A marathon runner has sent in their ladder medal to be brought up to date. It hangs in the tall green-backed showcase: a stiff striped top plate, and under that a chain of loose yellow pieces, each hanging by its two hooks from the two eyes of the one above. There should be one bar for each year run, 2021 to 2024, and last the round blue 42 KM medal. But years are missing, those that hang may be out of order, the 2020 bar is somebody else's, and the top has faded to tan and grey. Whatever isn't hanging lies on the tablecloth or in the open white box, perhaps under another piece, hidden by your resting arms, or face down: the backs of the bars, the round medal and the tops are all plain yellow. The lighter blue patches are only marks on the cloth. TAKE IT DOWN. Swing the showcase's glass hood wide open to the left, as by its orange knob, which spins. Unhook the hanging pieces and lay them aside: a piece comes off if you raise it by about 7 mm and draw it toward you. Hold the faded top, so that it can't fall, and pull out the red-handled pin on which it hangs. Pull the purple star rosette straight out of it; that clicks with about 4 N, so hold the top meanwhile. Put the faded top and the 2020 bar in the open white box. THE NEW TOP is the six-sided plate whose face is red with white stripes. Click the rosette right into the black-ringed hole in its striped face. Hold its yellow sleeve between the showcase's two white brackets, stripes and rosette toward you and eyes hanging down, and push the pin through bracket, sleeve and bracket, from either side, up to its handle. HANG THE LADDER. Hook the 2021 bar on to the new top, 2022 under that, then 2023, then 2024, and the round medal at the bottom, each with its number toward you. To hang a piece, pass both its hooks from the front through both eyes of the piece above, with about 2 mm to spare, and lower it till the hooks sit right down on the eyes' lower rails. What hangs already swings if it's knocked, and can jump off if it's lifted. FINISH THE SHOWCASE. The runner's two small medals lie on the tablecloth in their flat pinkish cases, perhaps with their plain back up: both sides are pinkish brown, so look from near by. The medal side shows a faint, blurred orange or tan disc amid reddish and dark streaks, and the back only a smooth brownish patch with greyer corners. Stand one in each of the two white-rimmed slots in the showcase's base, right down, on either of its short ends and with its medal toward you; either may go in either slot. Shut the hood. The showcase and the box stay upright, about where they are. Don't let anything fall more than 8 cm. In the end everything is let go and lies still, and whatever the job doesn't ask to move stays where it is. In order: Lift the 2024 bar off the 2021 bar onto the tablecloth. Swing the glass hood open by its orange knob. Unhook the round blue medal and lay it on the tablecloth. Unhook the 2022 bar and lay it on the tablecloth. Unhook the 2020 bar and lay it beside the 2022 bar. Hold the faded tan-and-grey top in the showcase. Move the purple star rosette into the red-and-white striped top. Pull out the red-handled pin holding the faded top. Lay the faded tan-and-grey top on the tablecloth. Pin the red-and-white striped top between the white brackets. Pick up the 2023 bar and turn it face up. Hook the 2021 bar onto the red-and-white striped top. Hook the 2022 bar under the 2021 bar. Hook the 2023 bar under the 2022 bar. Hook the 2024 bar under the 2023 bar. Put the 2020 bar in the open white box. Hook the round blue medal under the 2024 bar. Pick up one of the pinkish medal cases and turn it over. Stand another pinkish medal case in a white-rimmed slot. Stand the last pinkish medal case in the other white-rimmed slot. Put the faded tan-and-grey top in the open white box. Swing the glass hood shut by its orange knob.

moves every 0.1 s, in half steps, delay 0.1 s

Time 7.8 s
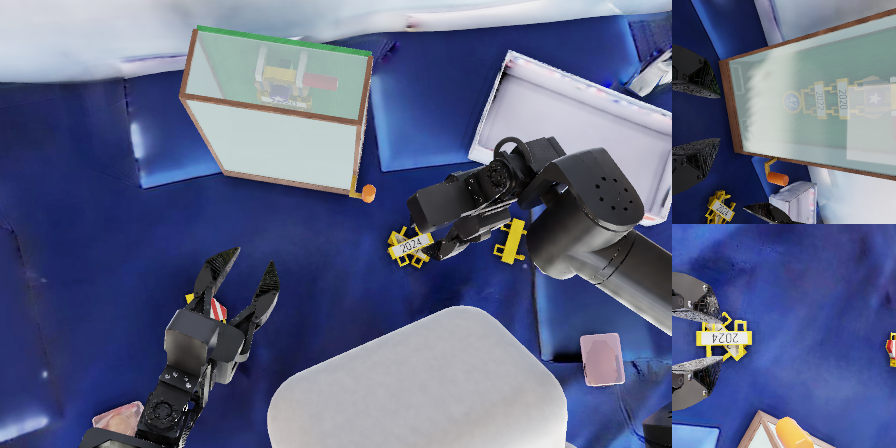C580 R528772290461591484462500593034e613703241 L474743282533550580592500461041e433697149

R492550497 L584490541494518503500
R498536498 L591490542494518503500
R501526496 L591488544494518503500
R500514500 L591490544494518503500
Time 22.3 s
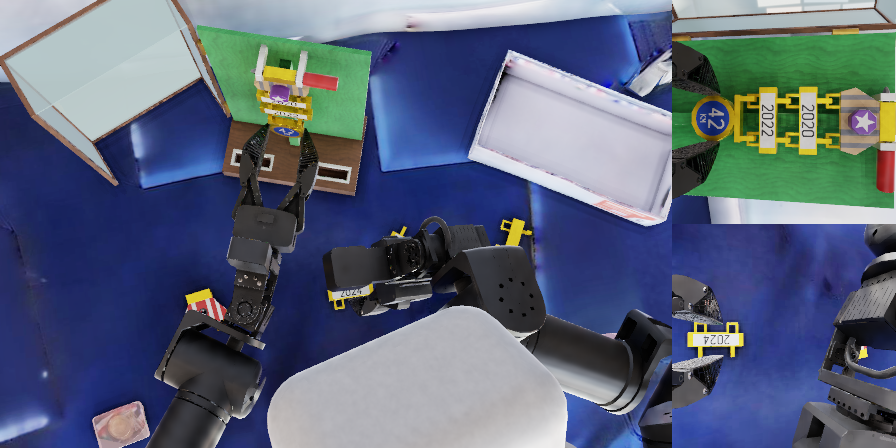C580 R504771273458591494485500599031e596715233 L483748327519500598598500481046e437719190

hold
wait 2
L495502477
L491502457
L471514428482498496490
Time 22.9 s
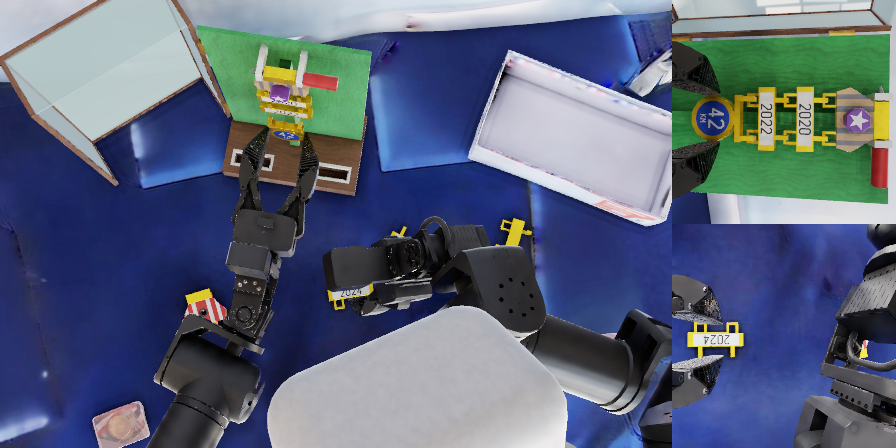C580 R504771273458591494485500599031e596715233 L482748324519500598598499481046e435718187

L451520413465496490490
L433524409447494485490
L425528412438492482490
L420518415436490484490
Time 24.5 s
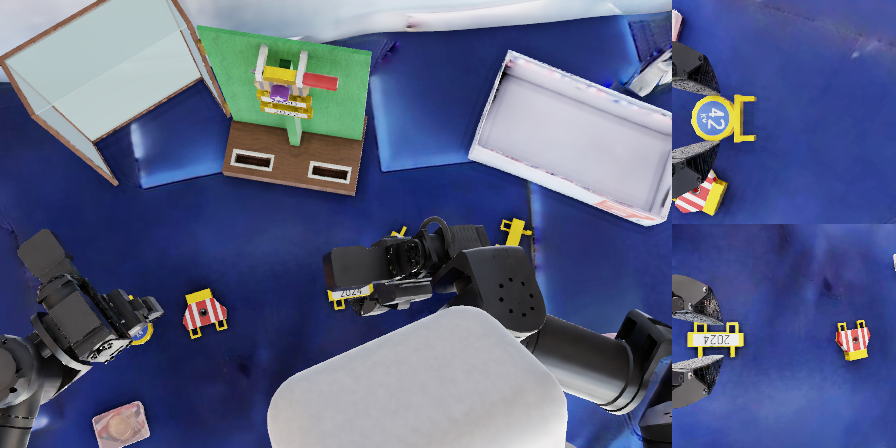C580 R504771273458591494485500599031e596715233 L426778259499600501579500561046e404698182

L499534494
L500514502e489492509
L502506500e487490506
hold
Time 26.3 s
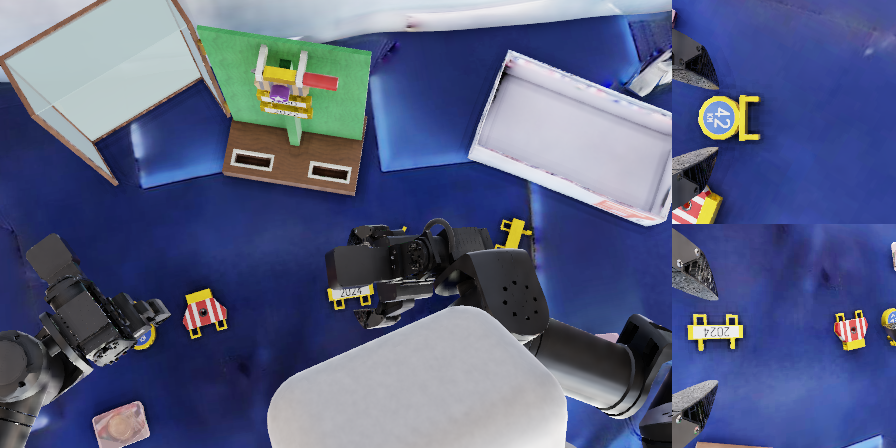C580 R504770276455589501491494599080e596715228 L426781257499600498579502561059e400695184

R517460575532550530500 L547438576545520496500e478464485
R525452576532552536500 L567454589557528497500
R529448574531552540500 L580470601565530496500
R541444574531552544500 L589472596567530496500
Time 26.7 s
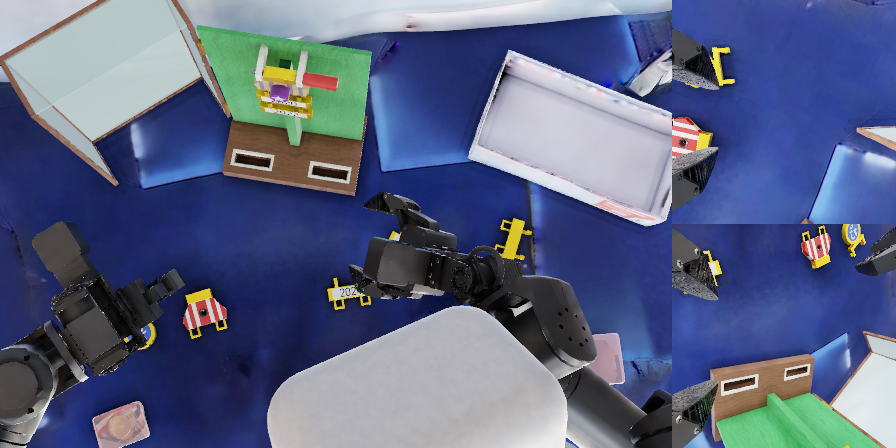C580 R506759293442571540529472592080e597715206 L435770275503594534587481545059e399692180

R546444570528550546500 L589466594566528500500
R556446568528546546500 L590460586566526504500
R555442561530542548500e490480452 L590454582568524505500
R561442556532538550500e502490482 L591452574568520507500
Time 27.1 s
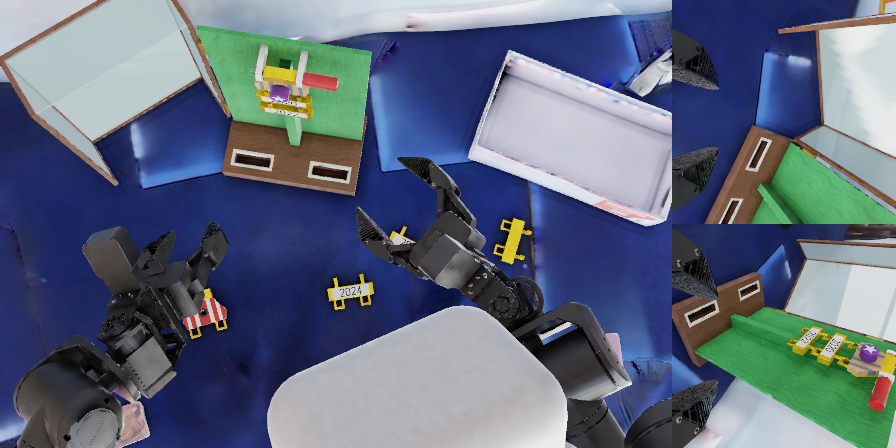C580 R513743309442534574568470567080e591711186 L451761297511565575595470512059e408699174

R560438552534534553500 L586454567565516510500e582558492
R563442546532530552500 L587452561567512511500e594564504
R561438542534526553500e486526545 L581448561569508511500
R550454535527520540500e503524555 L578452550567506515500
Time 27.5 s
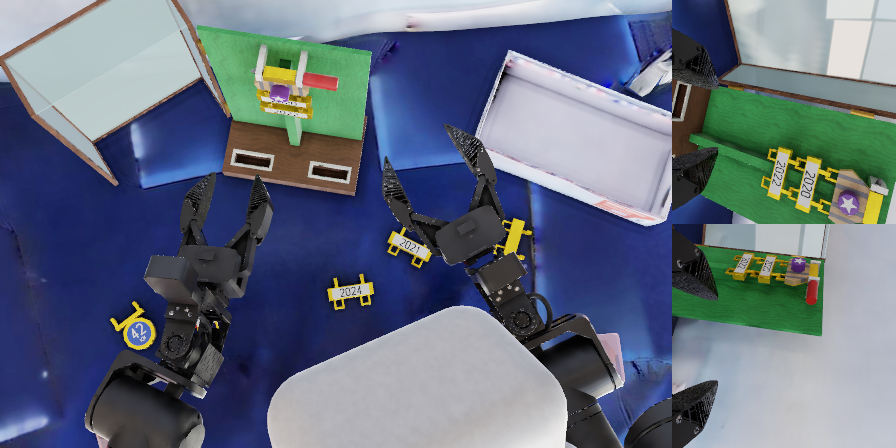C580 R525727319456491590590488543080e588712186 L467747312517519597597480487059e424709174

R527472522519510527500 L573450548567502515500
R511484509508504515500 L558464538551500511500
R503500504e523500523 L543476530535500509500
Re528498518 L518488516518498504500
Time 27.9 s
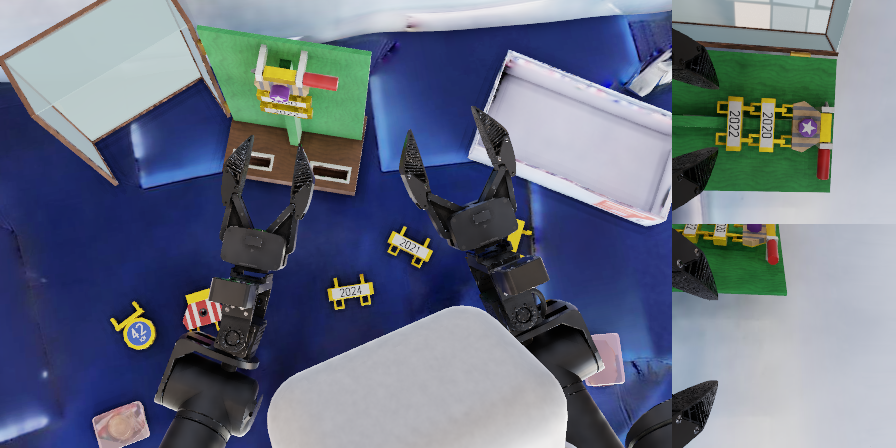C580 R531721323466474590594500535080e587715193 L480737320519478596598497480059e440719187

L505500509
hold
hold
hold
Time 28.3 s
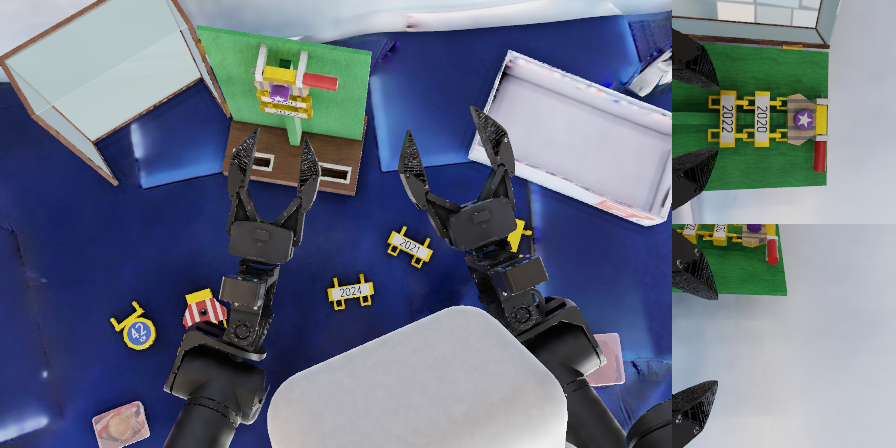C580 R530721323466474590594500535080e590715195 L481736322518474595598499481059e444721191

hold
hold
hold
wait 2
L503496510500500500524
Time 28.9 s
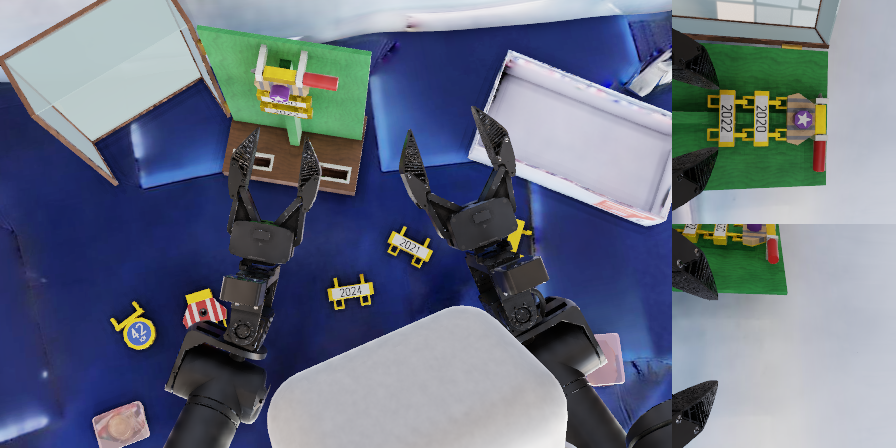C580 R530721323466474590594500535080e591715195 L482736322518474595598499481059e444721192

L505494521500500500524
L507492527500500500519
L509494527500502500507e482500528
L508492529e478498533
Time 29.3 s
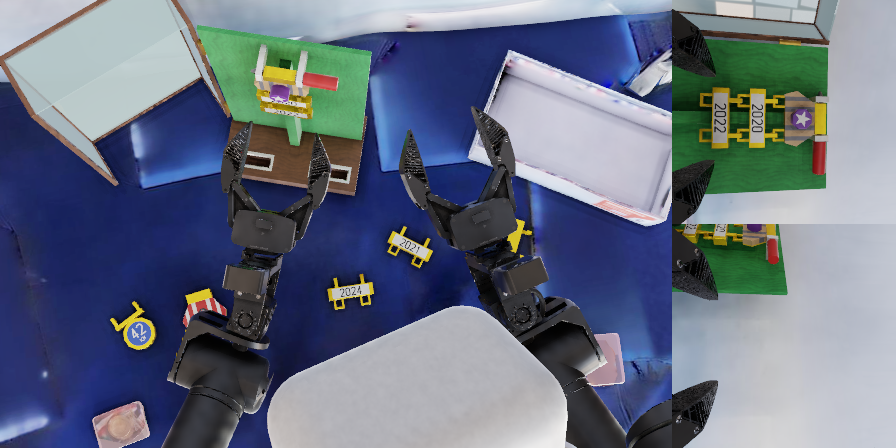C580 R530721323466474590594500535080e591715195 L483734326518473595598499481083e444721194

L508492529
L506496517
L501502506
L500504500
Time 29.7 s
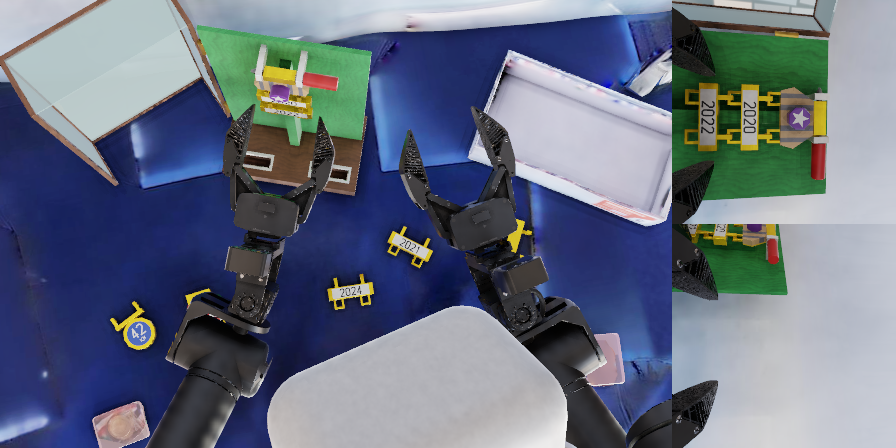C580 R530721323466474590594500535080e591715195 L484733330519473594598499480084e442721199

hold
hold
hold
L500502500498500500473
L500502500498500500473
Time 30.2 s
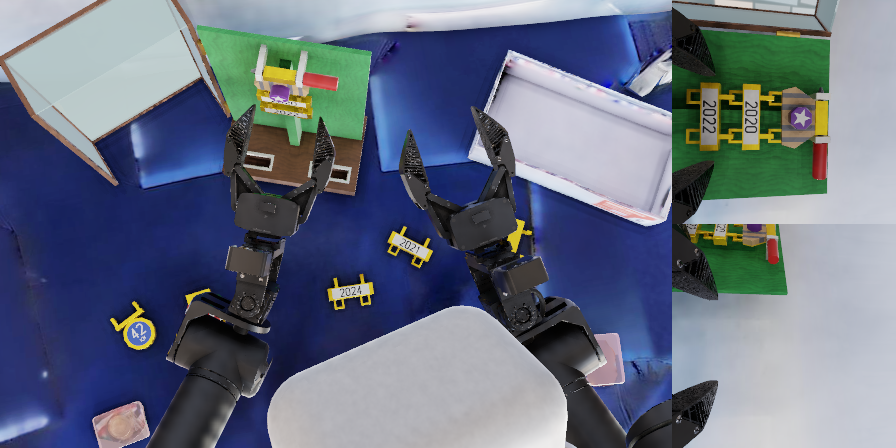C580 R530721323466474590594500535080e591715195 L484733330519474595598499480082e442721199

L500500500500500500478
L498500500500500500490
L500502500500500500490
L500502500500500500490
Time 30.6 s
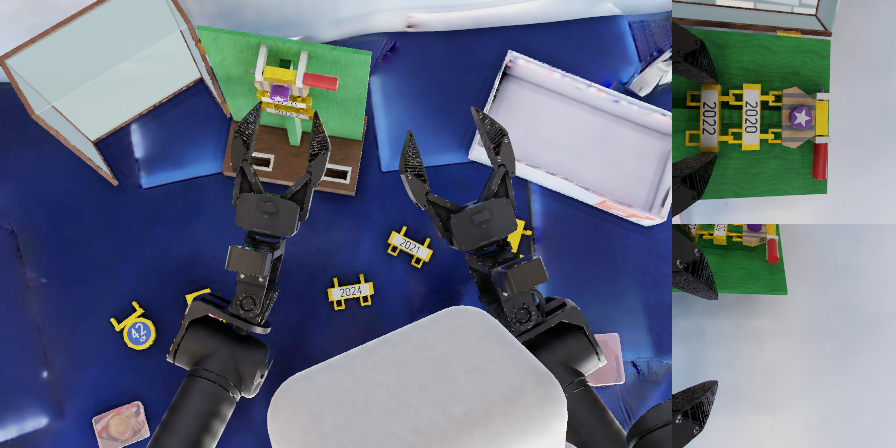C580 R530721323466474590594500535080e591715195 L484733330519474595598499480068e442721199

L498494500
L498486500
L498488500
L498494500
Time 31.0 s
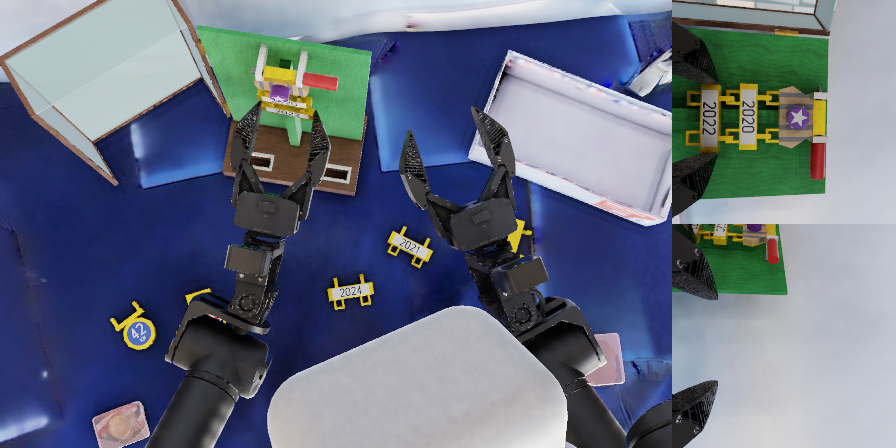C580 R530721323466474590594500535080e591715195 L484732330519474595598499480068e441721198

hold
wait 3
L496498501
L496496501500498500490
L498496500
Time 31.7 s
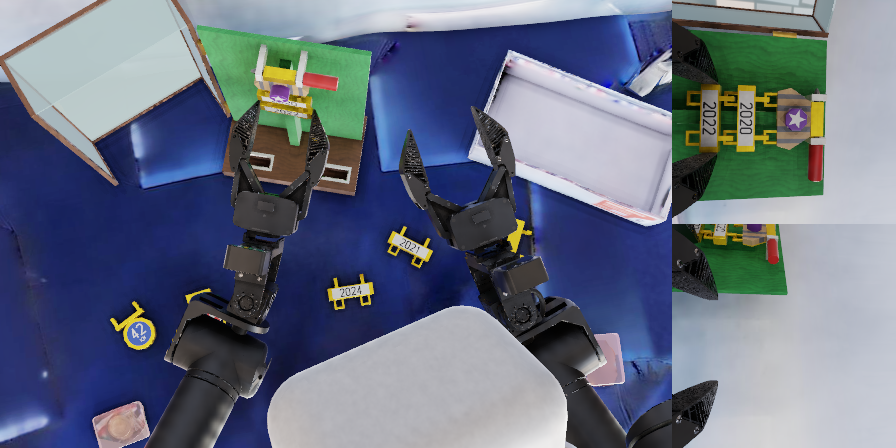C580 R530721323466474590594500535080e591715195 L483732330519474595598499480068e441721198

hold
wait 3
L500500498
L501500496500498502490
L499500494
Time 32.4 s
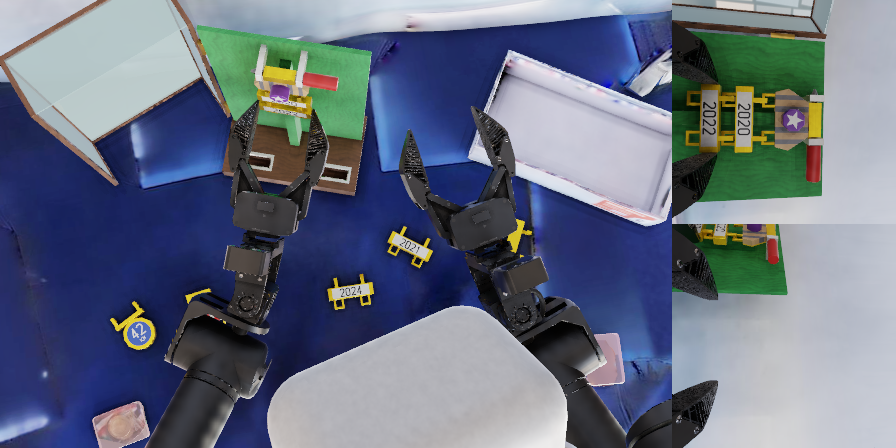C580 R530721323466474590594500535080e591715195 L483731330518474595598499481068e441721198

L499500492
L497502492e479496503
L499500492e477496505
L505496495
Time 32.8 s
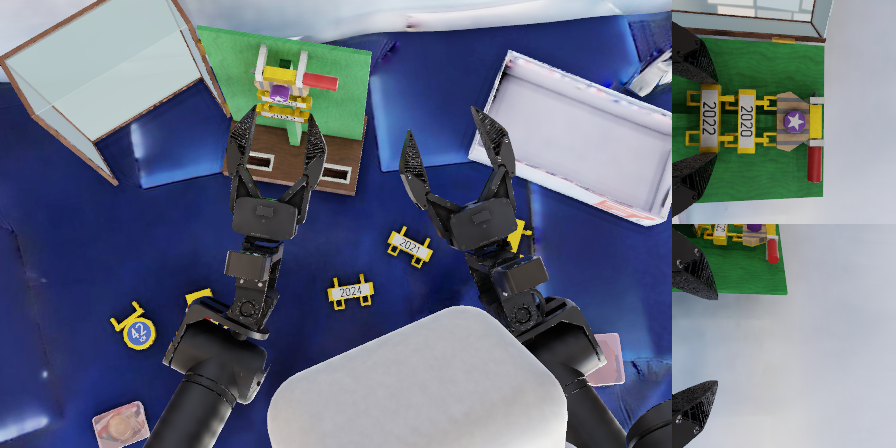C580 R530721323466474590594500535080e591715195 L482732329517475595598500482068e440721197

L504496497
hold
hold
L497498477
L492498455
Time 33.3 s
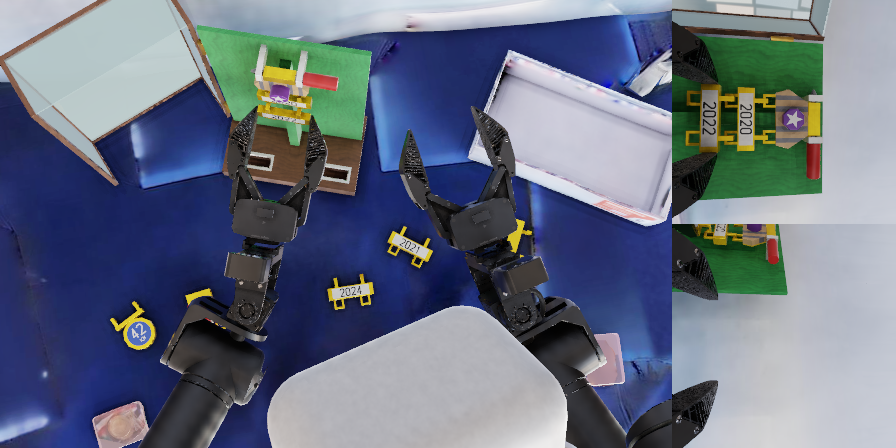C580 R530721323466474590594500535080e591715195 L483731328517474595598500482068e437720196

L483530445477500503490
L474554448455498508490
L469564458442500513490
L472568470434500514490
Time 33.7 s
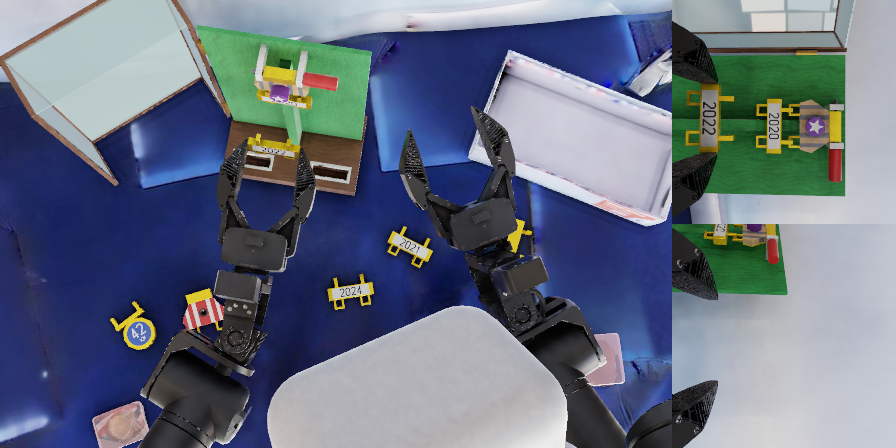C580 R530721323466474590594500535080e591715195 L478741318517498599599500483068e429715185

L468564470433500516490
L468556464434502514490
L463554459434500514490e493504527
L461546461435500516490e524524549
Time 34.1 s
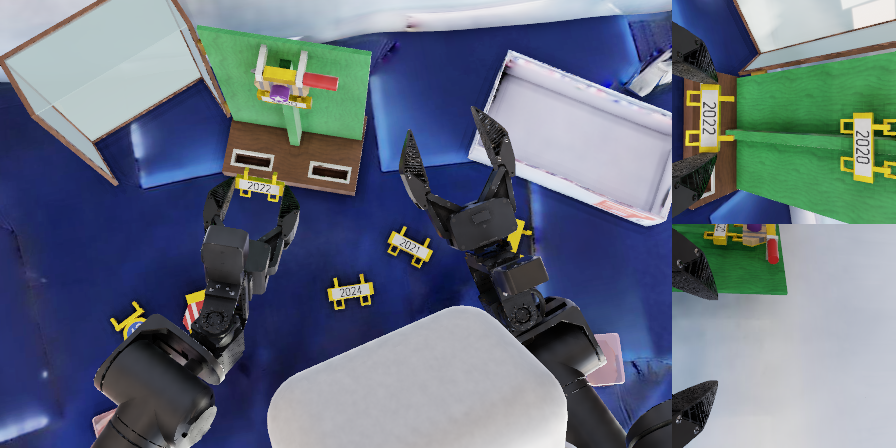C580 R530721323466474590594500535080e591715195 L472759309514551585598501482068e419710184

L459544455434500514490
L456540452434500514490
L454540450434498514490
L458544446434498512490
